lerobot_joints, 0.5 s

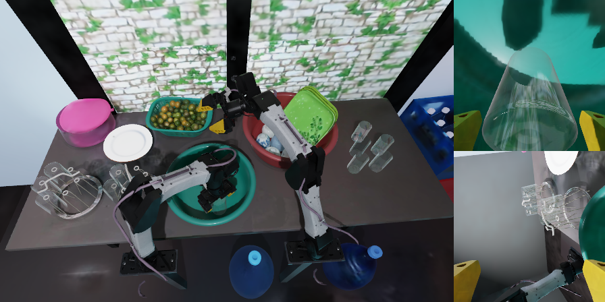R joints 28 125 136 -51 -58 62, 400 57 346, -3 94 -34, -12 -34 -93, 90. L joints -52 104 79 -64 6 -87, 193 37 92, -7 -6 -100, 58 -82 1, 86. Camera -197 4 995, 57 -1 -82, -6 -100 -3
{"right_j1.pos": 27.5, "right_j2.pos": 125.0, "right_j3.pos": 136.3, "right_j4.pos": -51.4, "right_j5.pos": -58.0, "right_j6.pos": 61.9, "right_grip.pos": 96, "left_j1.pos": -51.8, "left_j2.pos": 104.4, "left_j3.pos": 78.8, "left_j4.pos": -64.5, "left_j5.pos": 5.8, "left_j6.pos": -86.9, "left_grip.pos": 92}

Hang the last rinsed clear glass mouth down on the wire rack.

{"right_j1.pos": 27.5, "right_j2.pos": 125.0, "right_j3.pos": 136.3, "right_j4.pos": -51.4, "right_j5.pos": -58.0, "right_j6.pos": 61.9, "right_grip.pos": 96, "left_j1.pos": -51.8, "left_j2.pos": 104.4, "left_j3.pos": 78.8, "left_j4.pos": -64.4, "left_j5.pos": 5.8, "left_j6.pos": -86.9, "left_grip.pos": 19}
